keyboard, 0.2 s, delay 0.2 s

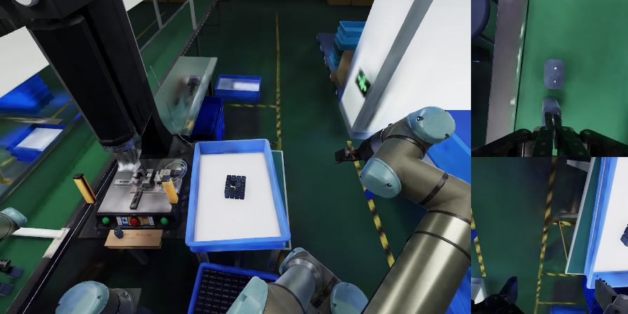R 376 553 485, -2 88 47, -100 -2 1, 88. L -904 931 260, 0 100 1, -100 0 1, 4. Camera 997, -1 74 67, 100 1 0

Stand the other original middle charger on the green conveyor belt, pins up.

L> z27
